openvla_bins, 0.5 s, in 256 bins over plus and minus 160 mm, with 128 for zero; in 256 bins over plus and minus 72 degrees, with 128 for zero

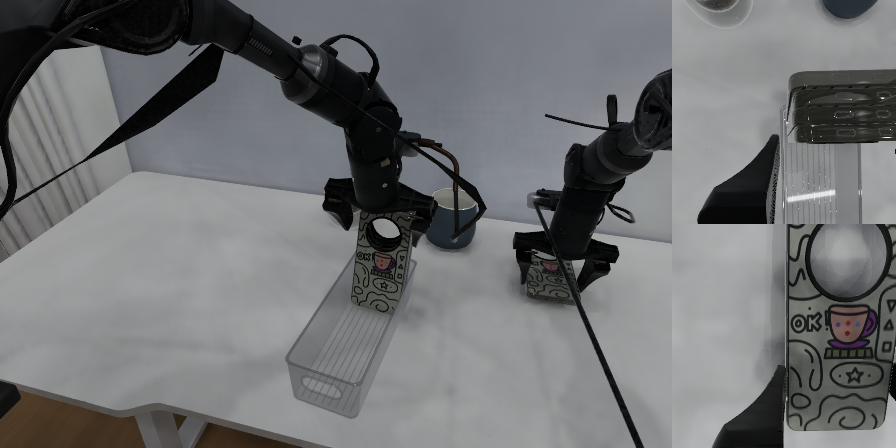R 348 88 768, 4 75 66, 97 14 -21, 80. L 67 5 685, 16 60 79, 92 20 -34, 97. Camera 516, 0 -84 -54

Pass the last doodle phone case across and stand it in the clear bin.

82 103 46 131 78 104 177 118 116 97 116 116 114 255
